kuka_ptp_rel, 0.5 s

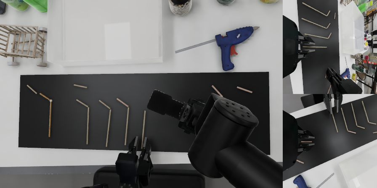R joints -67 -46 97 -95 -48 52 20, 432 -208 38, 9 19 -98, 91 -40 0, 19. L joints -8 11 -62 -98 52 23 66, 346 -73 34, 70 -7 -71, -9 -100 0, 20. Camera 444 -207 862, 5 16 -99, -1 -99 -16

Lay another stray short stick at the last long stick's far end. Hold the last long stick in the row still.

R: PTP_REL {A1 1.67, A2 -2.56, A3 -0.76, A4 -0.01, A5 4.31, A6 -2.31, A7 3.25}
R: GRIP(20.6)
L: PTP_REL {A1 -0.75, A2 0.38, A3 -0.87, A4 0.10, A5 1.12, A6 -0.76, A7 0.50}
L: GRIP(20.4)
